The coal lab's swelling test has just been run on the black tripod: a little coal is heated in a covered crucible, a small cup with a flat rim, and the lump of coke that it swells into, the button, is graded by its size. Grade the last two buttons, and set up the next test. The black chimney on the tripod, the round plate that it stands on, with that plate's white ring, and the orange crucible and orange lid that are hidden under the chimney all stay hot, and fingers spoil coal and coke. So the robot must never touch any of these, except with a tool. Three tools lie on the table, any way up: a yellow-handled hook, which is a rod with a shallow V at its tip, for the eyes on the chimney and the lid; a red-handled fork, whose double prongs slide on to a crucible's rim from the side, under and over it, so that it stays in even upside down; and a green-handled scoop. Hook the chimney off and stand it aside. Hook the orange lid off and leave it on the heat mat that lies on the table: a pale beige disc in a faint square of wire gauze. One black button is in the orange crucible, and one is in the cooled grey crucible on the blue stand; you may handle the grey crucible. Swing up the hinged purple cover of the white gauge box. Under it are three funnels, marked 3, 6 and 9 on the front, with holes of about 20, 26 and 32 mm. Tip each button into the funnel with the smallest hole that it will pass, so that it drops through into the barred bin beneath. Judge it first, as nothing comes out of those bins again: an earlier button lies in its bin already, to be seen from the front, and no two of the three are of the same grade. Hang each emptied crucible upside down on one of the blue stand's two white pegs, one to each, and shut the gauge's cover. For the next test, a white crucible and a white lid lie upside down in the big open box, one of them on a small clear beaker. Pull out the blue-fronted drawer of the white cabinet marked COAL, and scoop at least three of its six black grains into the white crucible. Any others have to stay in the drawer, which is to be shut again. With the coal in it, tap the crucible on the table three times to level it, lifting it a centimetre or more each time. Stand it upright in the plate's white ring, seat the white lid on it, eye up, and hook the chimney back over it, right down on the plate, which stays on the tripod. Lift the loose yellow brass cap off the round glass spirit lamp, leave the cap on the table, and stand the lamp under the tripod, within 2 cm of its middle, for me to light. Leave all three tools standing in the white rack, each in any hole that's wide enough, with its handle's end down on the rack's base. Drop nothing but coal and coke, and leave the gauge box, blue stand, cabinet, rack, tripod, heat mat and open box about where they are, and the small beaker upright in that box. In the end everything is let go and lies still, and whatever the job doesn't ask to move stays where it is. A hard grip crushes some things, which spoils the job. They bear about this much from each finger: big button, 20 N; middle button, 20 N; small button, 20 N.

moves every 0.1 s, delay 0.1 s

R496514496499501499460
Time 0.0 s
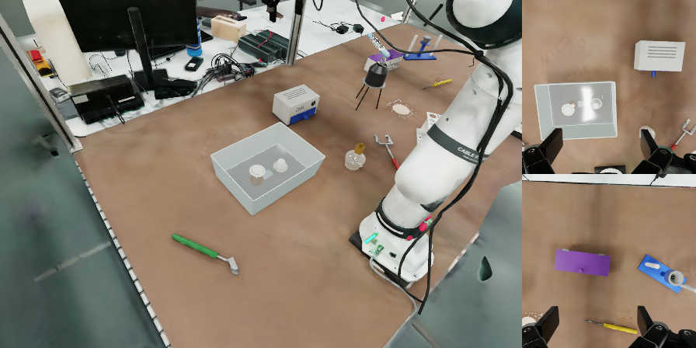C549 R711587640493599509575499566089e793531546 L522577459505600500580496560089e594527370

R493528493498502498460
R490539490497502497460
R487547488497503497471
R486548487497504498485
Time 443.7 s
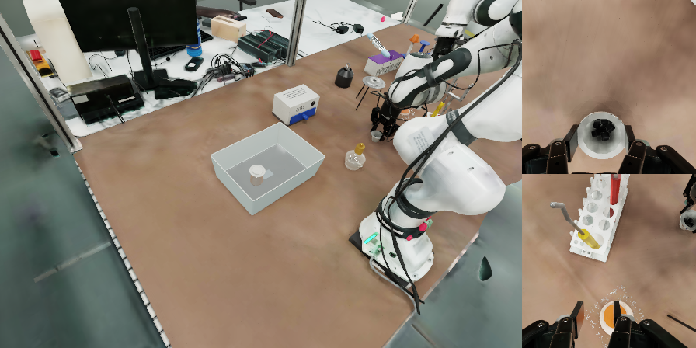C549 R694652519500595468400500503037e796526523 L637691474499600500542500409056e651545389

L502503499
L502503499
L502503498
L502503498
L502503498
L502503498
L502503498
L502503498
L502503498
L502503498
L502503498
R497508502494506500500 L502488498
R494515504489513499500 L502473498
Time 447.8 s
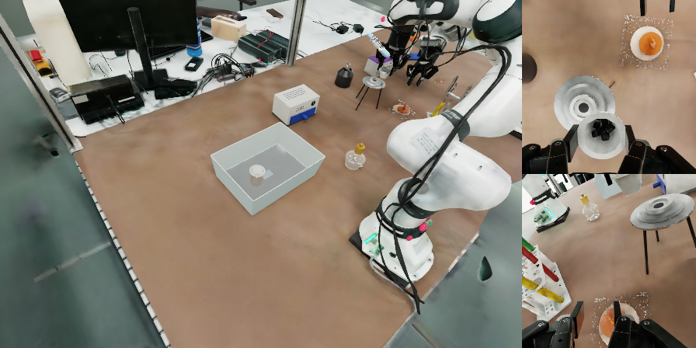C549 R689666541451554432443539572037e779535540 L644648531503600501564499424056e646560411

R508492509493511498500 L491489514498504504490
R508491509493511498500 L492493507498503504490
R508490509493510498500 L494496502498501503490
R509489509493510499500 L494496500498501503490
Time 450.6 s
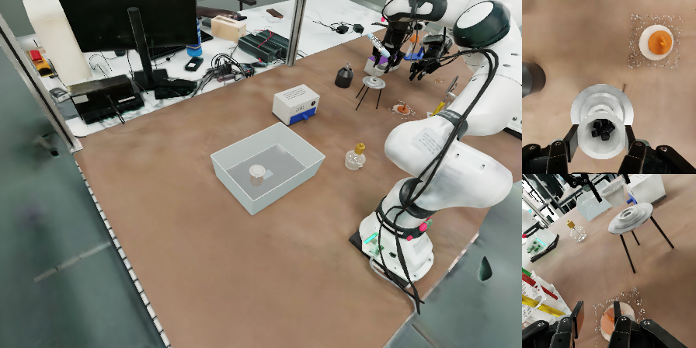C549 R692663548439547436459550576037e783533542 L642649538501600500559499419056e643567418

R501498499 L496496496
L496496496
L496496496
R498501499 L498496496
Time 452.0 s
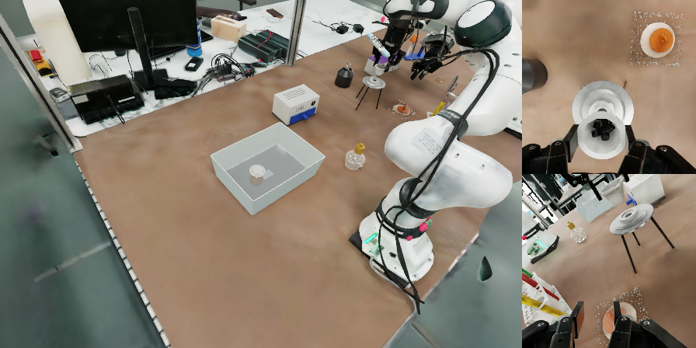C549 R693662547438547437460550577037e784533541 L641648537499600499560500420056e643567418

L499502498
L499502498
L499502498
L499502498
L500502498
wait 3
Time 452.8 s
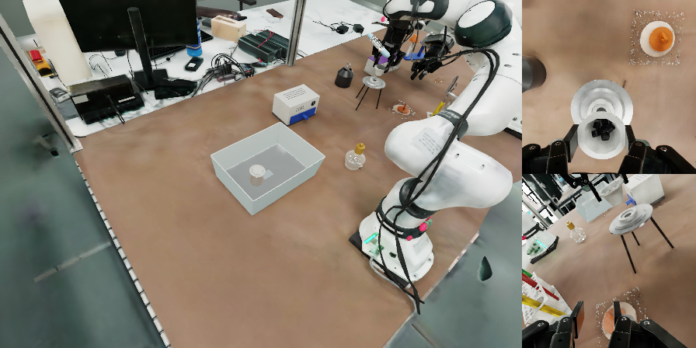C549 R693662548438547437460550577037e784533541 L641649536499600499560500420056e643566417

hold
L499499502
L499499502
L499500502
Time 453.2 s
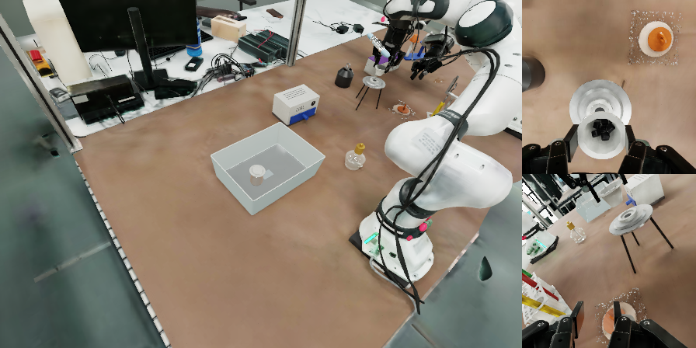C549 R693662548438547437460550577037e784533541 L641648536499600499560499420056e643566417

L499500502
L499501502
L498506504501501500490
L498510505
L498512506
L499514507
L500515508
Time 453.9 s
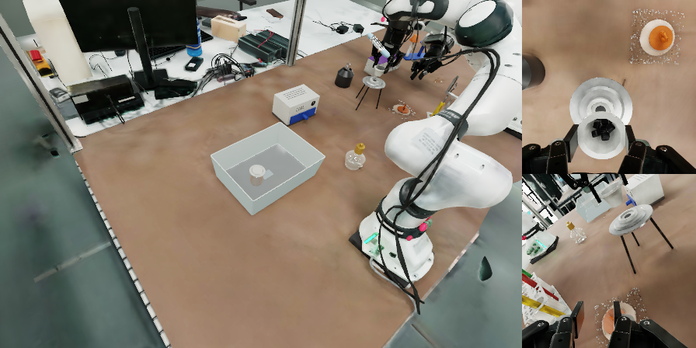C549 R693662548438547437460550577037e784533541 L640649536499600498561499421056e643566417

L501516509
L501517510
L500518510
L500516510
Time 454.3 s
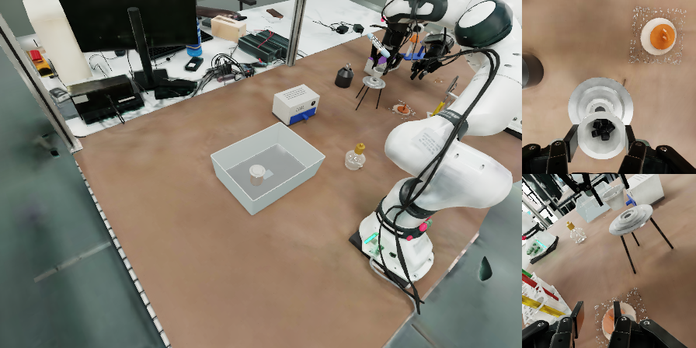C549 R693662548438547437460550577037e784533541 L640651536499600498561499421056e644566417

L501514510
L501511510
L501509510502502499490
L501508510502502499490
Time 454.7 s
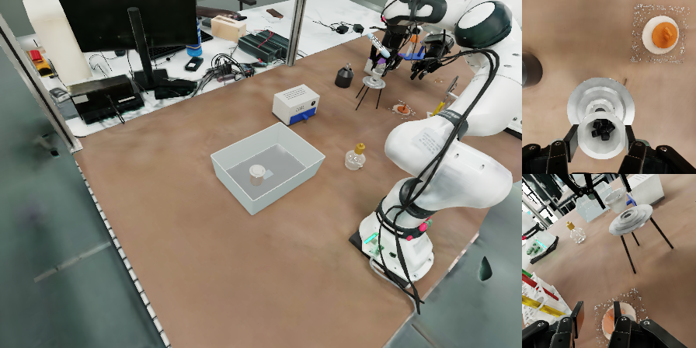C549 R693662548438547437460550577037e784533541 L640653536499600498561500421056e644567417

L501509509
L502509508
L502508508
L502508508
L502508508501502498490
L502508508
L502508508501502498490
L502508508501502498490
L502508508501502498490
L502507509
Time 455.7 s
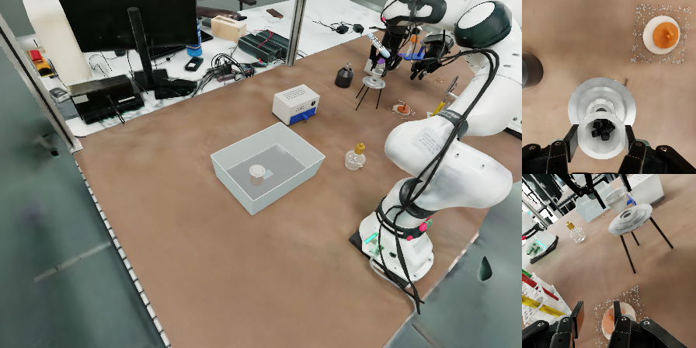C549 R693662548438547437460550577037e784533542 L640653536499600499561500421056e644567418

L502506508
L503503507
L504501506
L504500506
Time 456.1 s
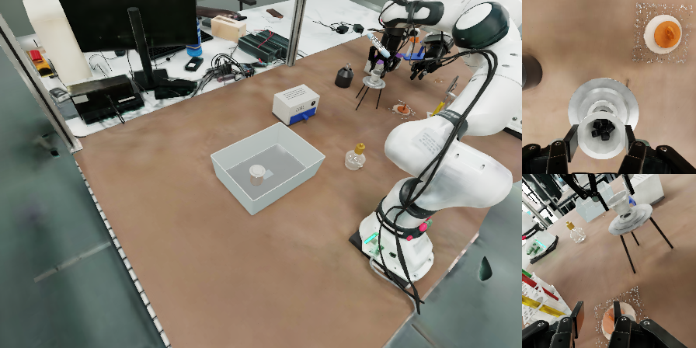C549 R693662548438547437460550577037e784533542 L639655537499600499560499420056e643568418

L504499506
L504499506
L504499506
L504499506
L504500506
L503500505
L501501504
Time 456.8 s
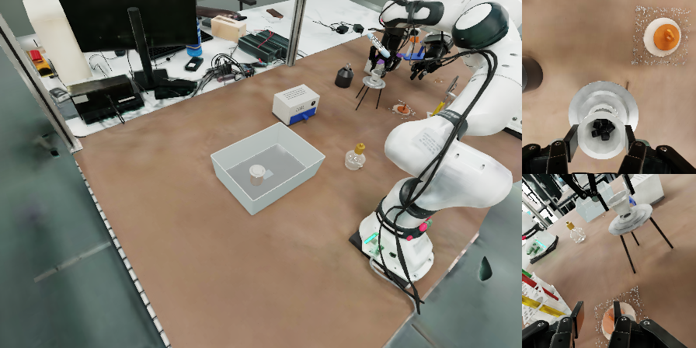C549 R693662548438547437460550577037e784533542 L640655537500600500560500420056e643568418

L500501502
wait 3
L501501501
L501502501
L501503501
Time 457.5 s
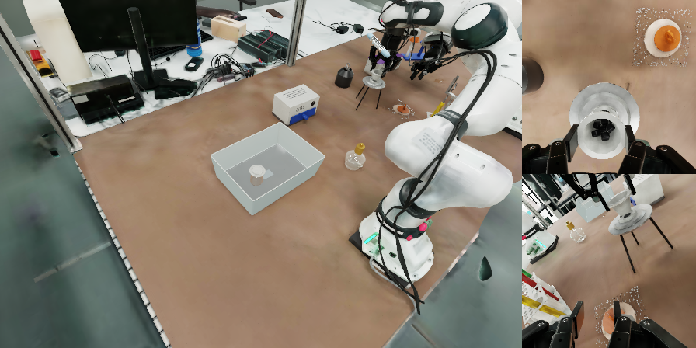C549 R693662548438547437460550577037e784533542 L640655538500600500560500420056e643569419

L501504500
L501505500
L501505500
L501506501
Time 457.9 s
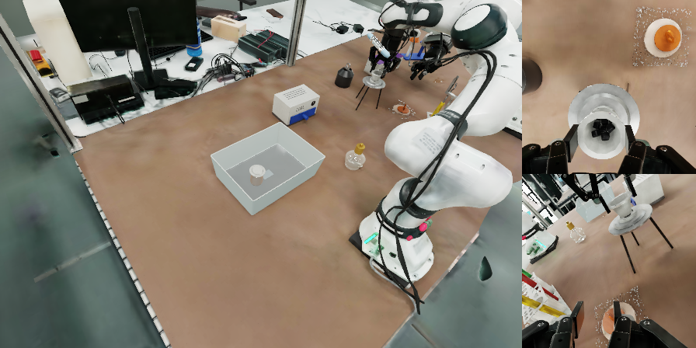C549 R693662548438547437460550577037e784533542 L641656538500600499560499420056e644569419

L501506501
L501505501
L501503500
L501503500
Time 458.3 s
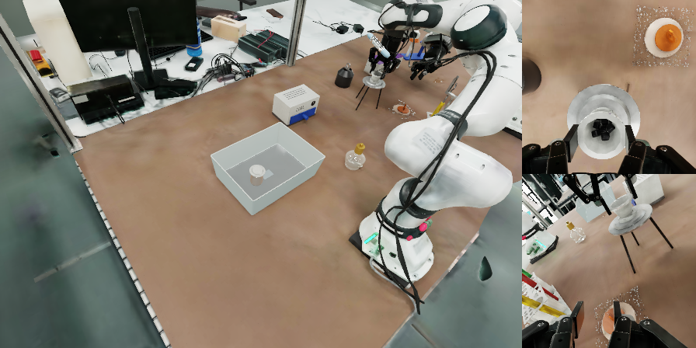C549 R693662548438547437460550577037e784533542 L641657538500600500560500420056e644570419

L501503500
L500503500
L500503500
L500503500
L500503500
L500503500
L500503500
L500503500
L500503500
L500503500
L500503500500500500521
L500503500500500500521
L500503499500500500521
L500502499500500500514
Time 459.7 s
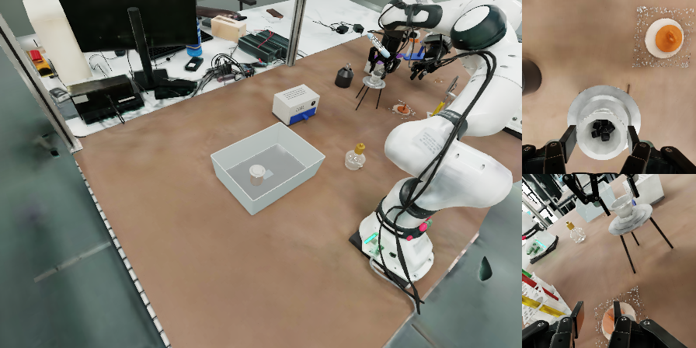C549 R693662548438547437460550577037e784533542 L641658538500600500560500420068e644570419

hold
L500496499
L500494499
L500494498
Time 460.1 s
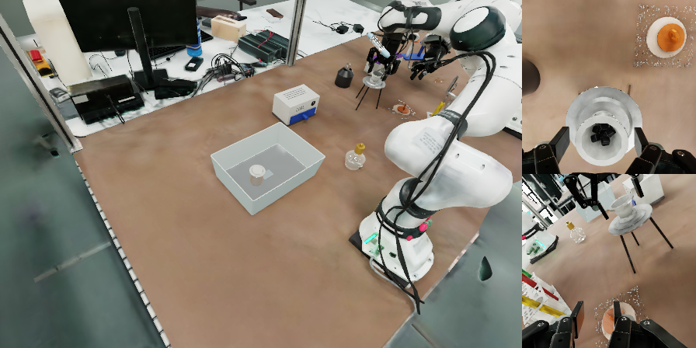C549 R693662548438547437460550577037e784533542 L641659538500600500560500420077e644571419

L500494498
L500494498
L500494498
L500494498
L500494498
L500494498
L500495498
L499496498
L499498497
L499500497
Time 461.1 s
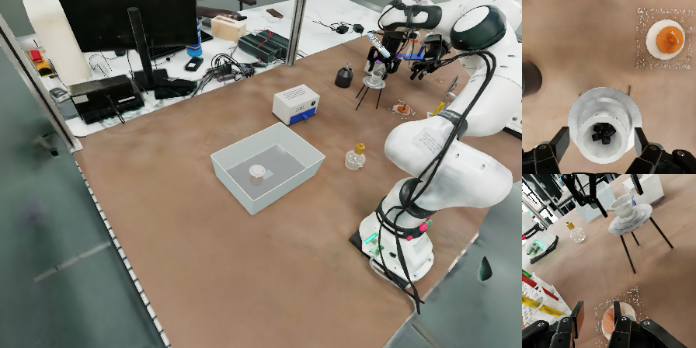C549 R693662548438547437460550577037e784533542 L641658539500600501560500420077e644570419

L499501497
L499501497
L499501497
L499501497
L499501497
L499501497
L499501497
L499487497
L499472497
L494458490499503500500
L490448484500505499500
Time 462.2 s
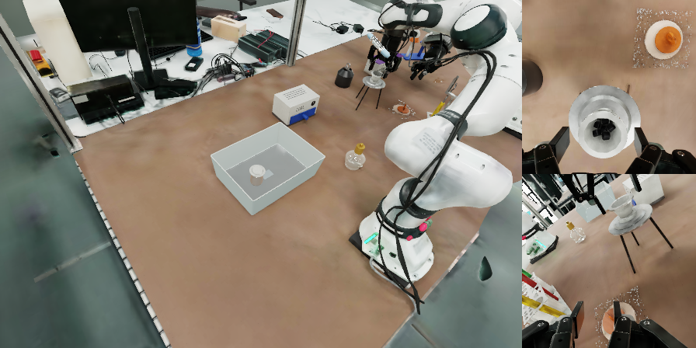C549 R693662548438547437460550577037e784533542 L641653538501600500560499420077e643567418

L483455473500509498500
L477468462500511496500
L474481453499512495500
L480491460499509497500
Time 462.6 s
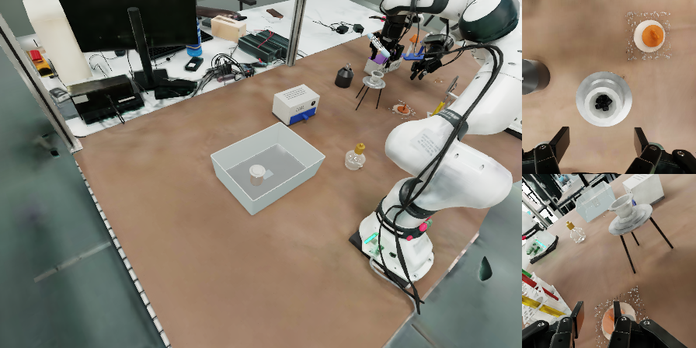C549 R693662548438547437460550577037e784533542 L636642533505600500553498415077e641560414

L480493461500509497500
L480492462502510497500
L476489460502512496500
L481489468502510497500
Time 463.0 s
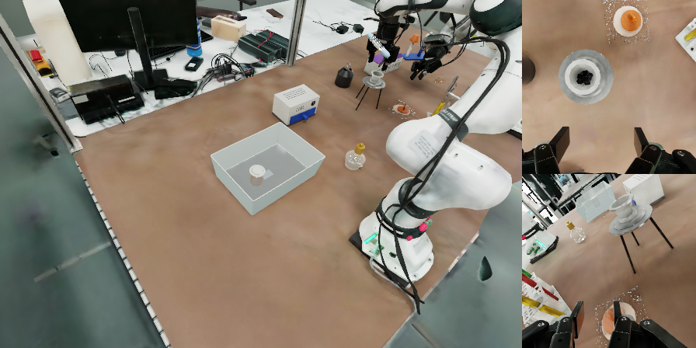C549 R693662548438547437460550577037e784533542 L628639521511599498543493410077e638549405

L480488466502510497500
L479487466503510497500
L476487463503512496500
L482488471503509497500
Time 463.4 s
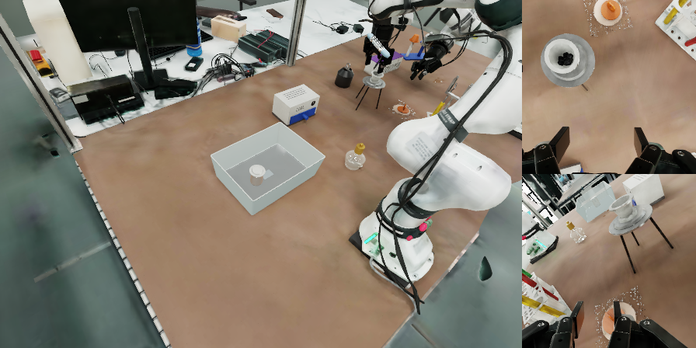C549 R693662548438547437460550577037e784533542 L622638512515599497534491407077e633542399

L480487470504509497500
L478487469504509497500
L475487466504511497500
L480488474504509498500
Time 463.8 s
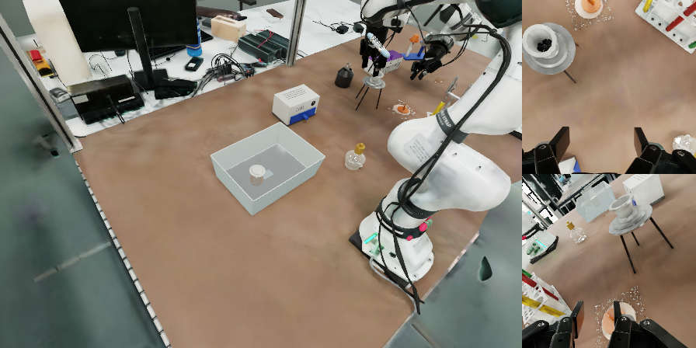C549 R693662548438547437460550577037e784533542 L615636503519598495525490404077e627535392

L479488474505509497500
L477488473505509497500
L473488470505510497500
L479488477505507498500
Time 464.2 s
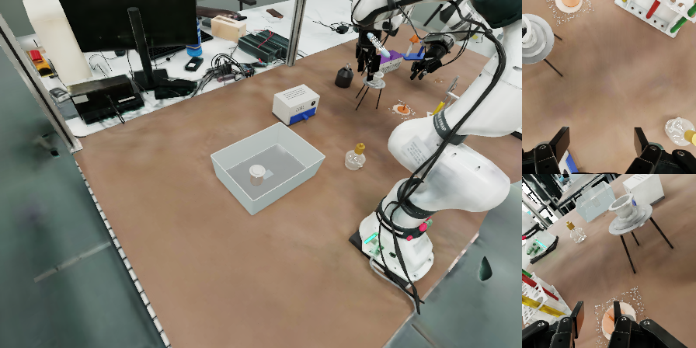C549 R693662548438547437460550577037e784533542 L607635493522597494516490402077e618530385

L479488477506507497500
L477488477506508497500
L473489474506509497500
L478488482506507498500
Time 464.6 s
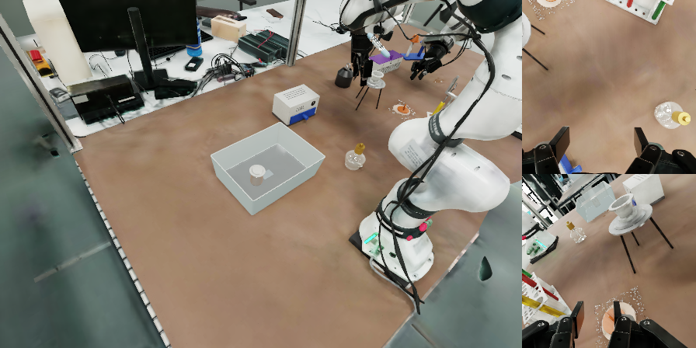C549 R693662548438547437460550577037e784533542 L599635482524597491507489401077e605527376

L476488482507506498500
L472489481508506498500
L467490478508507498500
L473488485508505498500
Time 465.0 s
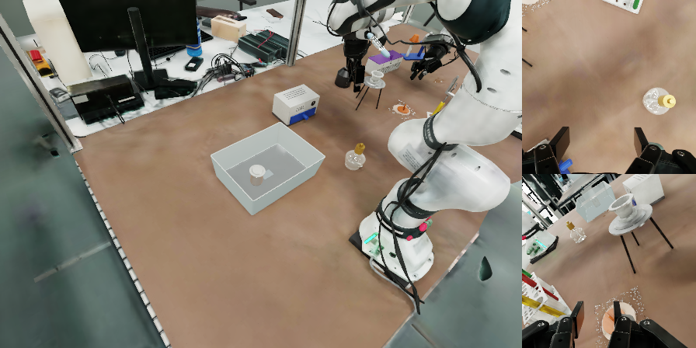C549 R693662548438547437460550577037e784533542 L593636474526596490500490401077e595526369

L473488485508504499500
L470488484508504500500
L465490481508505501500
L470489487507504501500
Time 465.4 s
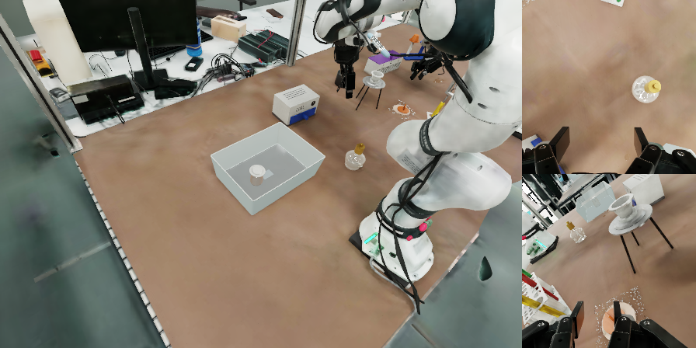C549 R693662548438547437460550577037e784533542 L585637465528595490494492401077e586527361

L469489485507504501500
L467490483507504502500
L462491478507504503500
L468490484506503503500
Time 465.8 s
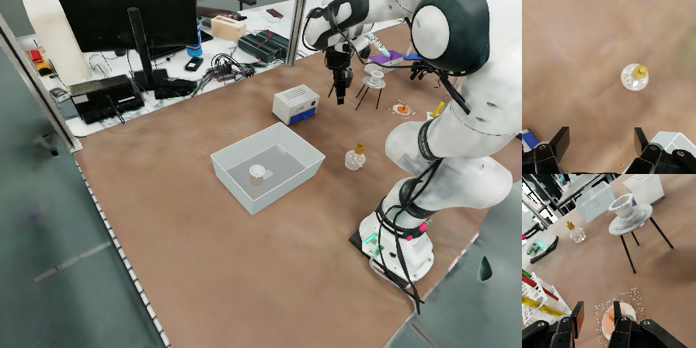C549 R693662548438547437460550577037e784533542 L576639457528596491487494401077e581529353

L466490482507502503500
L464491481506502503500
L459493477506503504500e494507465
L466491483506502504500
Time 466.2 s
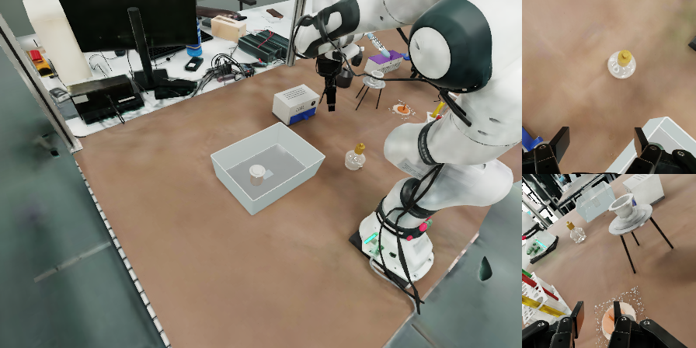C549 R693662548438547437460550577037e784533542 L569640450528596492484496401077e578530347

L464492482506502505500
L462494481505501506500
L457496479505502506500
L463494485505501505500
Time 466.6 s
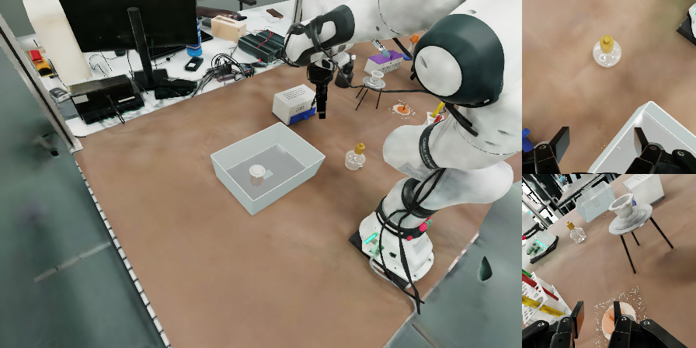C549 R693662548438547437460550577037e784533542 L561643443526596492480497402077e578531341

L461496484506500506500
L458498483506500506500
L453501480506500507500
L460499486506499506500e502505480
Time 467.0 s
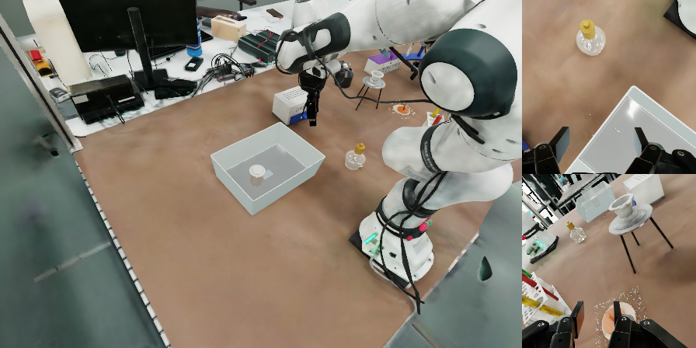C549 R693662548438547437460550577037e784533542 L553645435524597492478497403077e578532337

L458501486507499507500e503504481
L456502486506499508500
L450505482506499509500
L457502487505499508500
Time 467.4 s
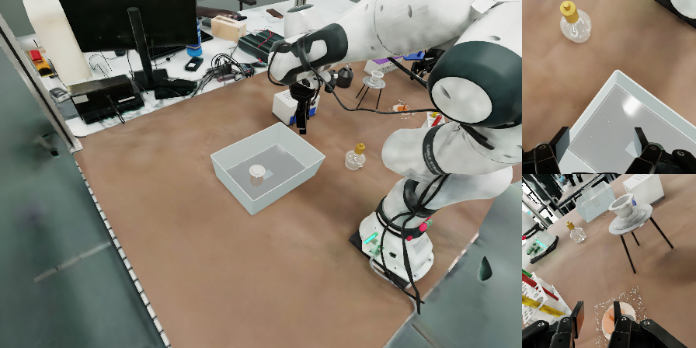C549 R693662548438547437460550577037e784533542 L545649429521597493476499403077e578532334

L455504486505499509500
L453506486505499510500
L448508483504498511500
L455505487504498509500
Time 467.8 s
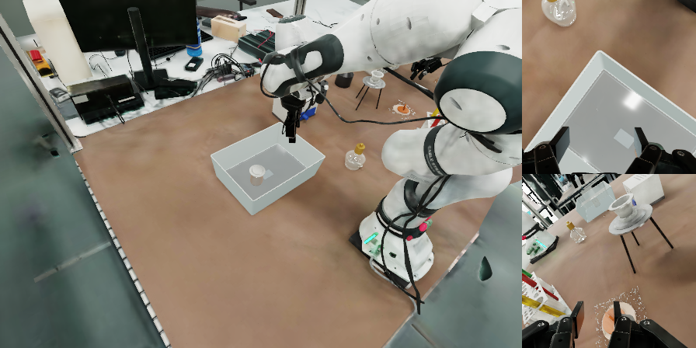C549 R693662548438547437460550577037e784533542 L536653423517598495475500403077e579533332

L453506485503498510500
L449507483503498511500e506495507
L445509481502498512500
L449507482501498511500
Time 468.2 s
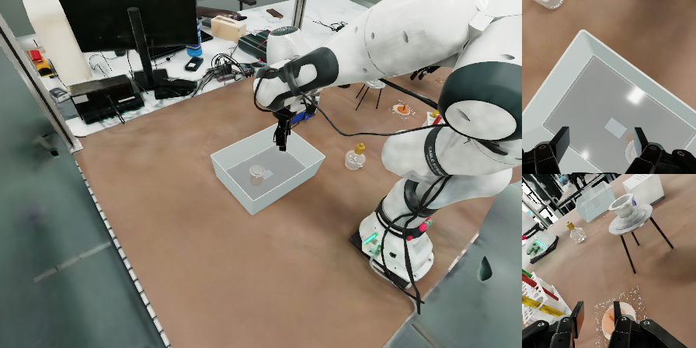C549 R693662548438547437460550577037e784533542 L528658418514599499476503403077e578533331

L451506482500498512500
L454504485499499511500
L456502487499499511500
L458501488499499510500
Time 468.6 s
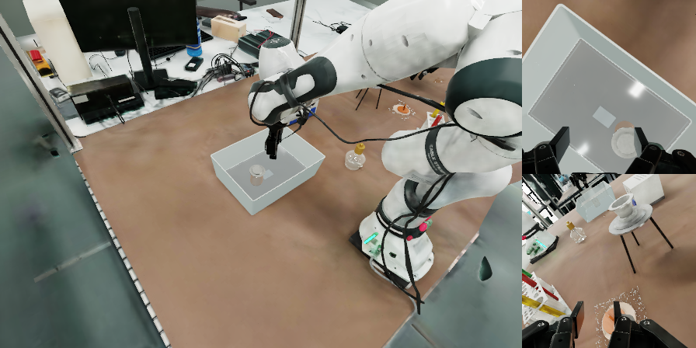C549 R693662548438547437460550577037e784533542 L521662413510599500476503403077e578533332

L461499491499499510500
L463498493499499510500
L465496494499499510500
L466496495499499509500
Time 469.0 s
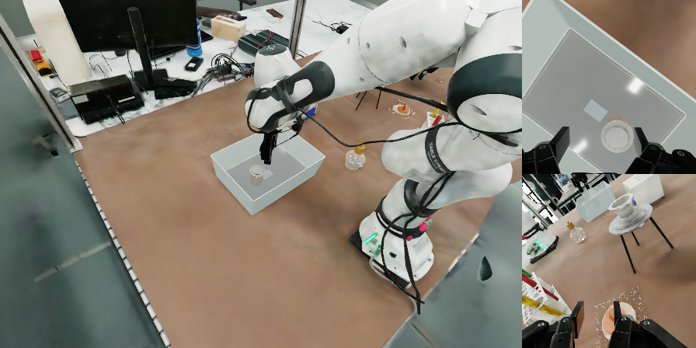C549 R693662548438547437460550577037e784533542 L518664410508600500476502403077e578533333

L466495495499499509500
L466495495499499509500
L467494496499499509500
L469492497499499508500
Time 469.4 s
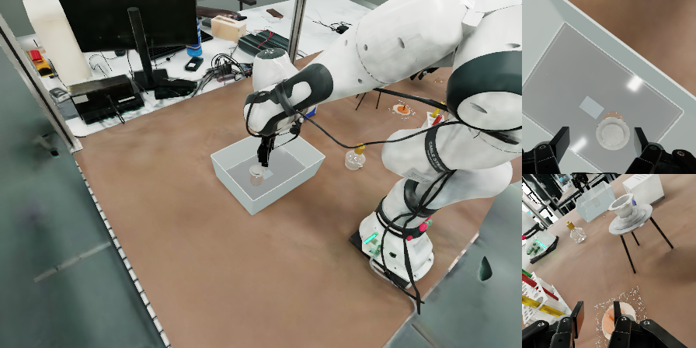C549 R693662548438547437460550577037e784533542 L516666409507600501476502403077e578532334

L471491498499499508500
L472490499499499508500
L472489499499499508500
L472489499499499508500
L472489499499499508500
L472489499499499508500
L472489499499499508500
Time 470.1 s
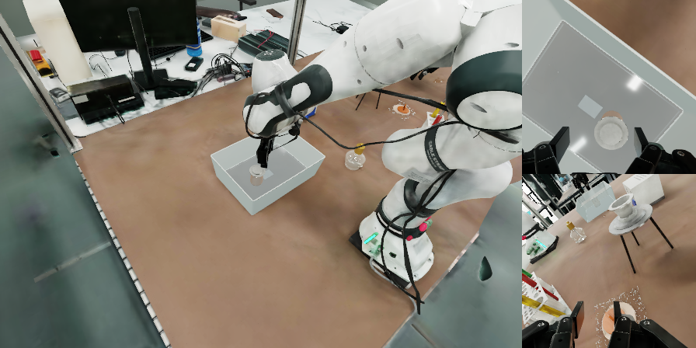C549 R693662548438547437460550577037e784533542 L515666409506600501475502403077e578532335

L475490498499498507500
L481492498499498505500
L489496498499498503500
L495498498
